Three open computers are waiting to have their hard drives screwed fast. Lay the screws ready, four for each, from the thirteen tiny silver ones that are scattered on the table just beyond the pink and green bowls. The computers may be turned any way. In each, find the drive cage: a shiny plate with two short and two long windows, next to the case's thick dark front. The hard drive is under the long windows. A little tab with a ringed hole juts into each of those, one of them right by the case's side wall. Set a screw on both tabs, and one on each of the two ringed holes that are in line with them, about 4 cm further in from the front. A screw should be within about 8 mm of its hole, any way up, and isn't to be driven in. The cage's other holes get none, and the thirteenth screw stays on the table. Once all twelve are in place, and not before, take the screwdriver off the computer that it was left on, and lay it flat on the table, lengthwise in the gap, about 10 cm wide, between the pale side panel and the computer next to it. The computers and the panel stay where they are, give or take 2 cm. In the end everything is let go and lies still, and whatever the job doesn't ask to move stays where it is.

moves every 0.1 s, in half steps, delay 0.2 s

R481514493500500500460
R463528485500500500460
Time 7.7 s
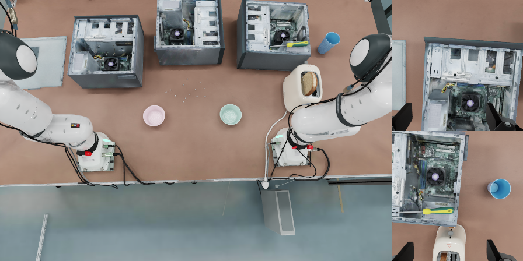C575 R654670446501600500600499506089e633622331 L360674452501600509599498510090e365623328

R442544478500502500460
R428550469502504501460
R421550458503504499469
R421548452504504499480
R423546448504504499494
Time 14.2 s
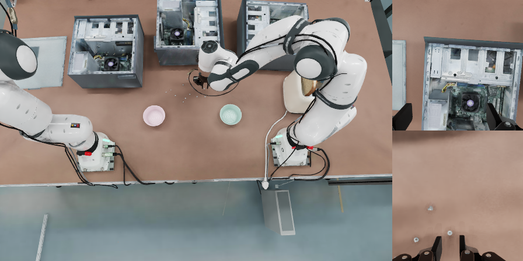C575 R514781390501600499600499495026e595638351 L360674452501600509599498510090e365623328

R497506503
R496502505
R496500505
R497498503
hold
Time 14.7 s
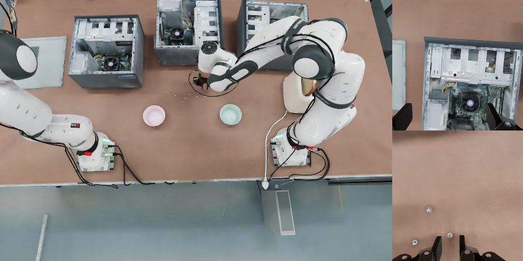C575 R514783390501600499600499495026e594639352 L360674452501600509599498510090e365623328

hold
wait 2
R499504504
R500508506
R498510506
R499512504
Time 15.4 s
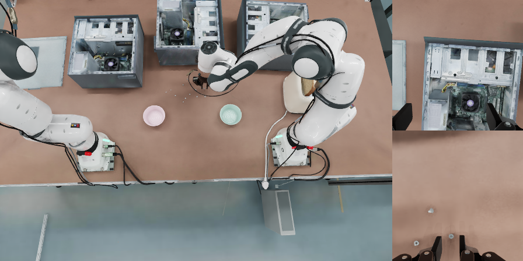C575 R513783391501600500600499495026e594639352 L360674452501600509599498510090e365623328

R497510501
R498510499
R498508499
R500508500
R499508502
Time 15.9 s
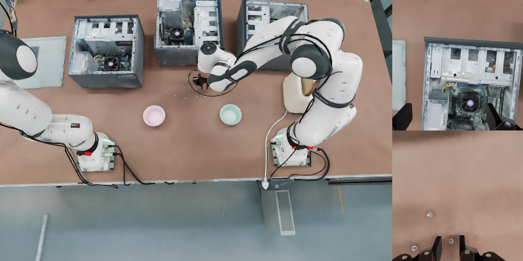C575 R513785391501600500600499495026e593640353 L360674452501600509599498510090e365623328

R499508502
R497508501
R498508499
R498508499
R498508499
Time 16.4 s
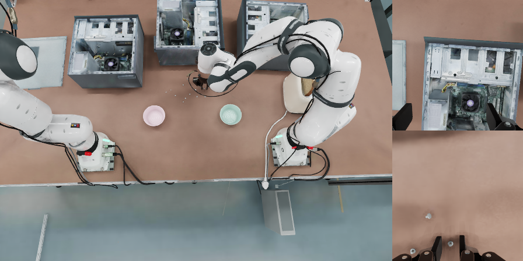C575 R513786391501600500600499495026e592641354 L360674452501600509599498510090e365623328

R500506500
R500508500
R500510500
R500500500
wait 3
R500498500
R500494500
R500494500
R501496498
R501496498
R503496499
R503496499
R503496499
R503496499
R503496499
R503496499
R503496497
R503496497
R503496497
R501496498
R501496498
R501496498
R499496496
R499496496
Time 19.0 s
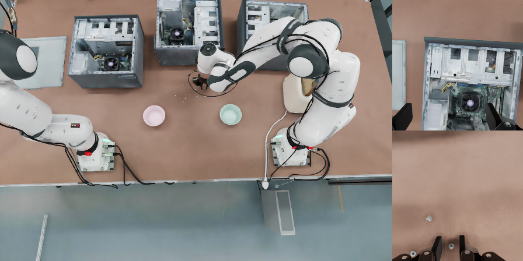C575 R513787392501600500600499495026e592642354 L360674452501600509599498510090e365623328

R501496498
hold
hold
hold
hold
hold
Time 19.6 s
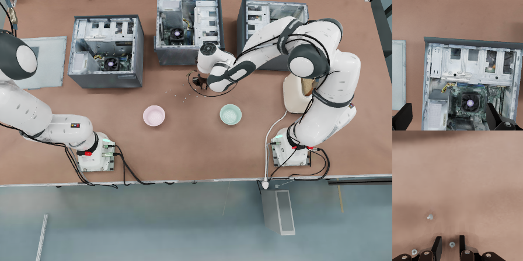C575 R513786392501600500600499495026e592641354 L360674452501600509599498510090e365623328

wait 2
R501502498500500500474
R501502498500500500474
R501502498500500500476
R501502498500500500491
hold
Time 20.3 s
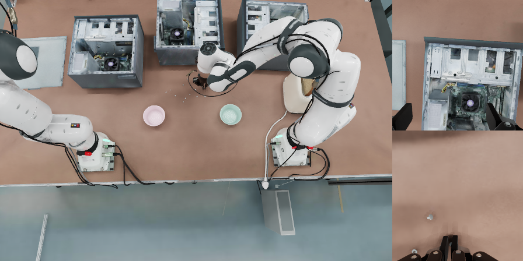C575 R513786392501600500600499495002e592641354 L360674452501600509599498510090e365623328

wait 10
R502482501 L517514489500494500500
R505462504 L533530478498488499500
R518438517 L548542466498482499500
R533420533 L557546456501480498500
R540424537 L552536454503482499500
R548426544 L547532449503482499500
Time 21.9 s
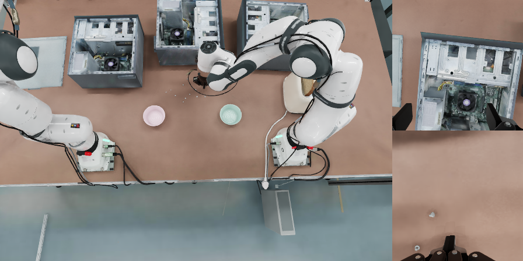C575 R513783392500600499600500495002e594640353 L364678451501600507599498516090e365623328

R552430545 L545530444502482501500
R547440542 L541528449502484501500
R548438546 L544530447502482501500
R549434549 L545534448502482501500
R544438543 L540530452502482501500
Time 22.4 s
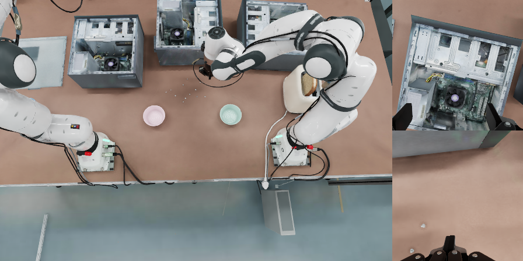C575 R522769401501600500600499495002e602633348 L374687445501600506596497527090e366621322

R546436545 L542532451502482501500
R547432548 L545534450504482499500
R544438545 L542530453504484499500
R544434549 L542532451504482499500
R546432552 L545532448503482499500
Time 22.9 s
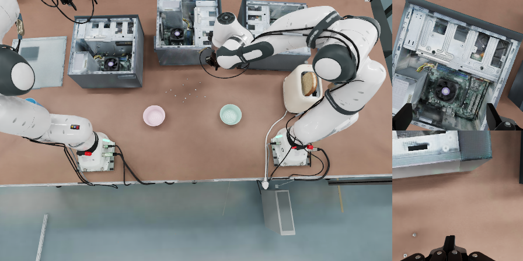C575 R530760409501600499600499495002e607629344 L381694440501600505593497536090e367621317

R540436550 L542528453503482499500
R540432556 L545530450503482499500
R542430561 L547532451503480499500
R537438557 L544526454503482499500
R539446560 L549532449503480499500
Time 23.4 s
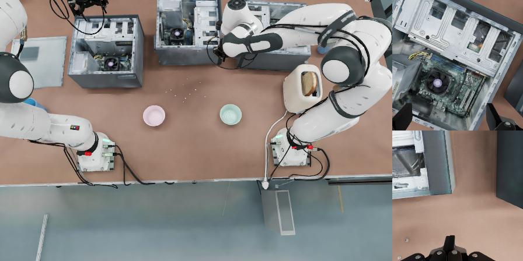C575 R539749417501600500600499496002e612626340 L390702433500600504589498546090e368620313

R540456562 L555536445503478497500
R543466566 L561544441503476497500
R548474569 L566548438501474496500
R549478572 L566548436501474496500
R549482574 L564546437501474496500
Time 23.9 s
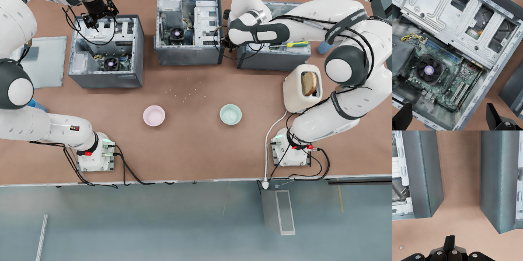C575 R548743426501600500600499496002e614625339 L400711426499600503582499557090e369620311

R547486573 L564546437503474497500
R546490575 L561546439503474497500
R543494578 L562546437503472497500
R542496580 L561544439503472497500
R543498583 L561544439501472496500
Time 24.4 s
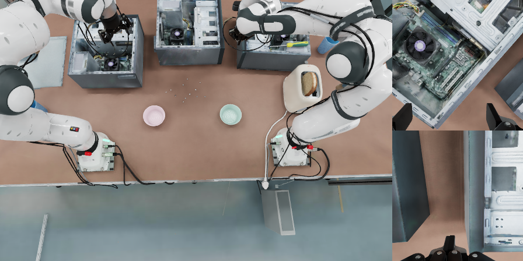C575 R559740435501600501600499496002e616626341 L413722417499600502572499569090e371620309

R543500583 L561544441501474496500
R545500585 L563546441501474496500
R546500586 L562548443501474498500
R546500586 L563552446501474498500
R548500587 L566554449501474498500
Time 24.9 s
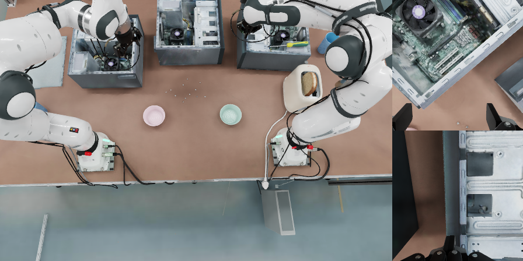C575 R568739446501600500600499495002e618627346 L424732407499600502561499579090e373620308

R548502587 L565560453499474497500
R550502587 L566568457499474497500
R551502585 L560574461497476497500
R553502586 L557580465497478497500
R555502587 L554582466499480497500
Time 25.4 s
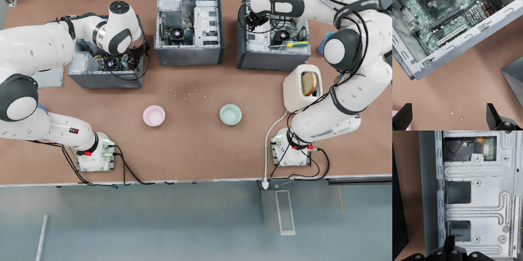C575 R577739456500600500600500495002e620630351 L436743398499600502548499588090e376620311

R556502589 L552584467498480499500
R556502589 L551584469500482500500
R557504587 L551582469500482500500
R558504588 L551582469500482500500
R558506588501500498498 L552582467500482500500
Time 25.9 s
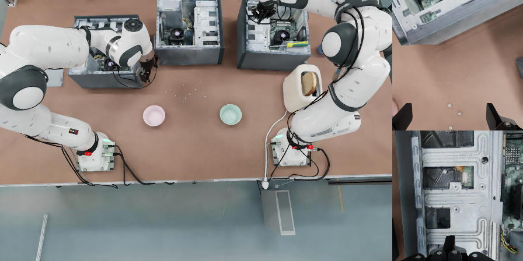C575 R587738467499600500600501495002e622633357 L445758392500600501537499593090e379622320

R557512585 L549582468500482500500
R553520580 L546576471500484500500
R542522568 L537560479500488500500
R530530553 L530552487500490500500
R522534541 L522542497500492500500
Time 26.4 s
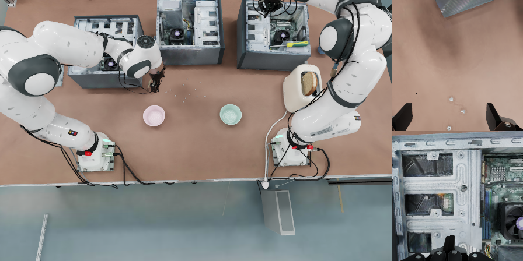C575 R595738476498600500600502495002e623637363 L452771386500600500528500596090e384626330

R517536536 L518536502500494500500
R516532533 L516532503
R515528535 L516528503502496501500
R517526538 L514524503
R517522538 L514520503
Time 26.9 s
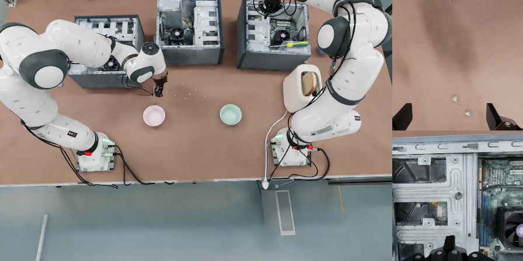C575 R596743478498600498600502495002e624640367 L455779384500600499524501597090e387629336

R517516536 L511512504
R515512535 L509508505
R515510535 L506504506
R515510535 L506502506
R515514535 L506506506
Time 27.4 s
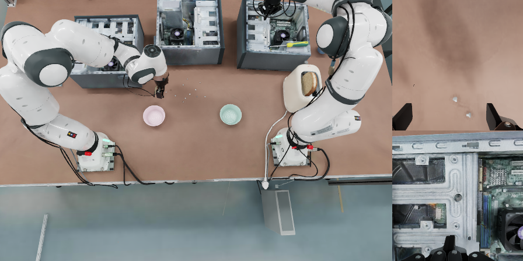C575 R596745478498600498600502495002e624641368 L456781383500600499523501597090e388630338

R515518531 L506510506
R511520523 L505514504
R507518517 L506518502
R506510513 L506514502
R506504513 L505510504
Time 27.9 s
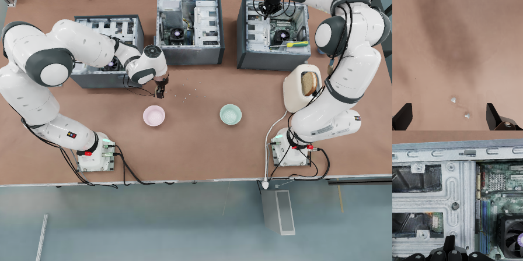C575 R597747481498600499600502495002e624643369 L456782384500600500523500597090e389631339

R507500511 L505506504
R507500511 L505502504
R507500511 L505502504
R507500511 L503502503
R505502510 L503502503
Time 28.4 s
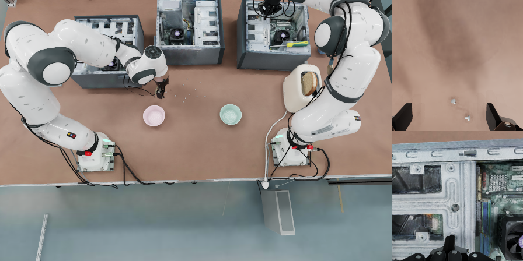C575 R598748481498600499600502495002e624643370 L457783384500600500523500597090e389632340

R502502507
R501502504
hold
hold
hold
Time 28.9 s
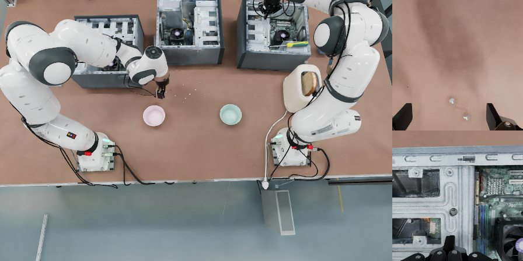C575 R598748482500600500600500496002e624644370 L457783384500600500523500597090e390632340

hold
hold
R501504498 L500498500500498500460
R501506498 L500498500500498500460
R501506498 L500504500500500500460
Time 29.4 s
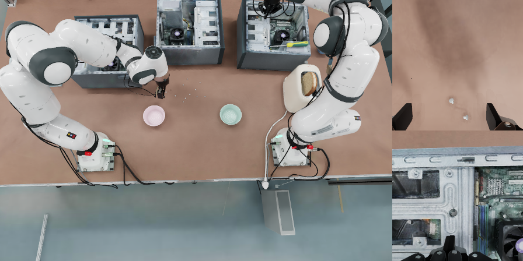C575 R598748482500600500600500495002e624644371 L457783384500600500523500597089e390632340

R501506498 L499510502500500500460
R501504498 L500512500500500500469
L500514500500500500478
L502512501500500500488
L502512501
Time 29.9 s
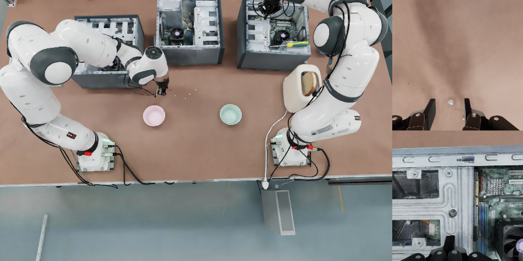C575 R598749482500600500600500495002e624644371 L457784384500600500522500597033e390632341

L502510501
L502510501
L502510501
L502510501
L502510501
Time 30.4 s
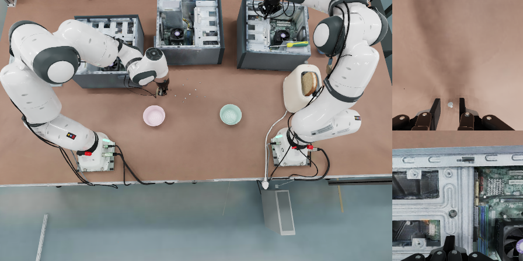C575 R598749482500600500600500495002e624644371 L457786384500600500522500597027e391633342

L500510500
L500510500
L500510500
L502510501
L501512498
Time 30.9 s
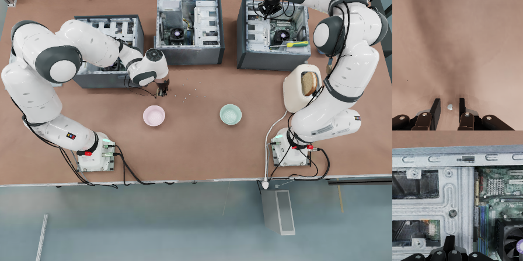C575 R598749482500600500600500495002e624644371 L457787384500600501522500597027e392634343

L501514498
R500500500 L500500500
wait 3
L500498500
L500494500
L500496500
L499496497
L497496497
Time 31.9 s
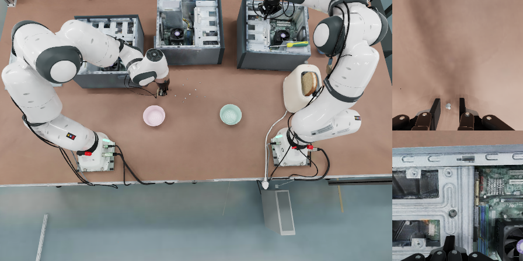C575 R598749482500600500600500495002e624644371 L457787385500600501523499597027e392634343

L497496497
L497496497
L497496497
L497496497
L497496497
L499496497
L498496499
hold
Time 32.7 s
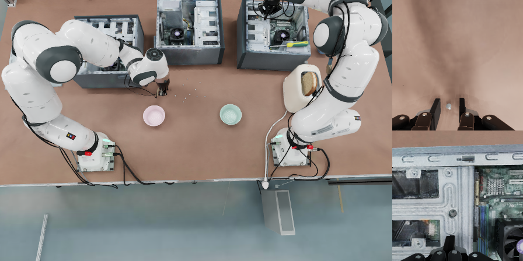C575 R598749482500600500600500495002e624644371 L457787385500600500522500598027e392634343

hold
hold
hold
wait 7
R500500500500500500524 L500498500500500500474
R500500500500500500524 L500498500500500500474
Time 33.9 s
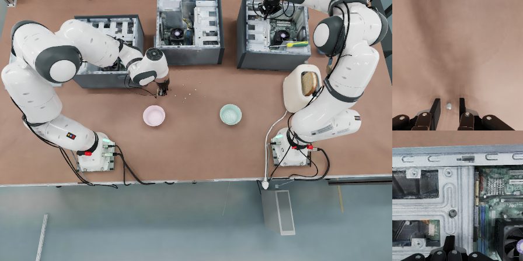C575 R598749482500600500600500495002e624644371 L457787385500600500522500597027e391634343

R500500500500500500523 L501498498500500500474
R500500500500500500512 L501500498500500500490
hold
hold
R498472499 L498486499
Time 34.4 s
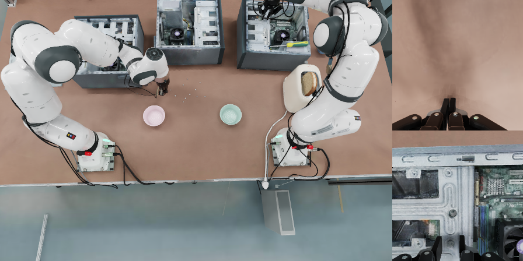C575 R598749482500600500600500495026e624644370 L457786385500600500522500597005e391633342

R499444497 L496470501
R479428480 L485446512
R459422460 L475426523500498500496
R441442444 L460418537
R431466430 L449418544502496501496
R448486436 L457442534
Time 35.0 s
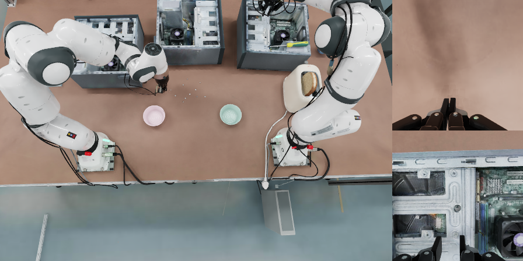C575 R595740481501600502600499495026e623641367 L456778387500600498522501598005e388630338

R451496434 L455448531504496501496
R450498436 L457448532502494501496
R458498450 L466460524
R451496445 L461452533
R444494441 L457444538503496499496
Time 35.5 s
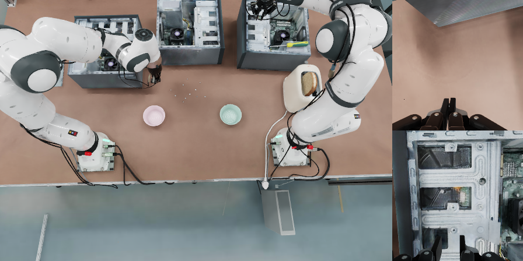C575 R584740471502600500600499495026e620636362 L448767394500600499519501598005e382626330

R454492448 L465454533
R450492443 L461446539502496501496
R447492439 L459442545502494501496
R456492449 L467452539
R451492445 L465448547
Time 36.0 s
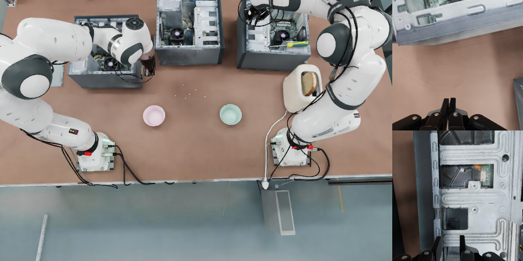C575 R576740463502600500600498495026e618634357 L441758399499600499517501599005e379623324

R446492441 L460442550501496498496
R456492451 L469454542
R449492444 L462448548503494499496
R444492441 L457446551502494501496
R456492451 L467458541
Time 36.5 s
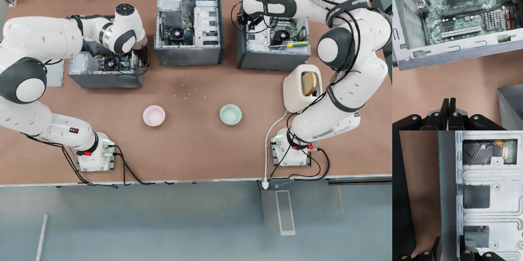C575 R567741454502600501600498496026e616632353 L434748406500600499514501599005e377622320

R449492446 L465466545501494498496
R444492441 L465474547
R436492434 L459484551501494498496
R430492427 L453488556500494500496
R429492425 L453494558500494500496
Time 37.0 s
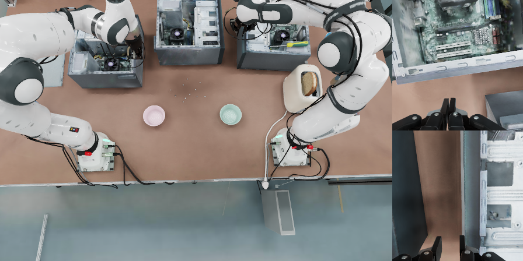C575 R557742446502600501600498496026e614630350 L428742412500600499512501599005e375621319

R429492425 L452498560500494500496
R430492427 L452502564500494500496
R432492428 L452506566
R434494428 L453510568500494500496
R433498430 L454514571
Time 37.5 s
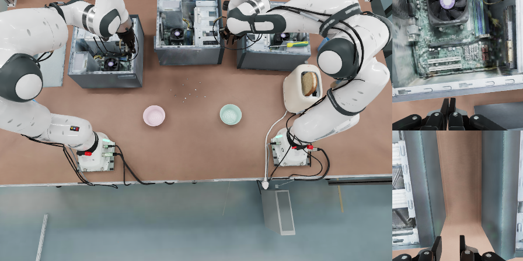C575 R543742433501600501600499496026e611629346 L419739419500600500508500600005e374621320

R436512434 L454516573499494502496
R439524437 L454518573499494502496
R446540443 L451518574499494504496
R449554451 L449518575499496504496
R450564455 L446518577499496504496
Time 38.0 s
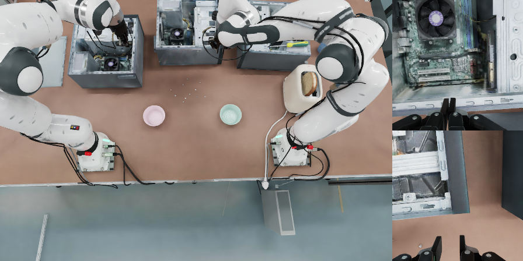C575 R531745420501600501600500495026e608629344 L411737427502600500504500600005e372622324

R447570458 L446518577498496506496
R444574460 L444518576498496506496
R442574461 L444520576500496506496
R442572461 L442520577500496506496
R442572461 L442522577500496506496
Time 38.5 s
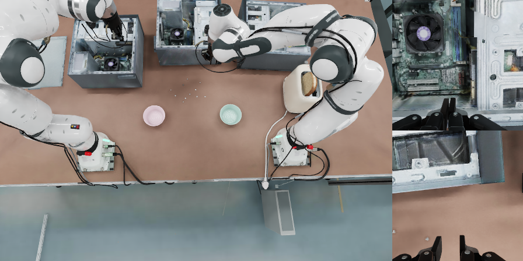C575 R522758411501600501600499495026e603631346 L403737436502600500501500600005e371624329

R442570461 L440522576498496506496
R443570463 L440524576498494506496
R446570467 L444534571500496506496
R450566474 L449544567500496506496
R458554486 L458546555500498506496
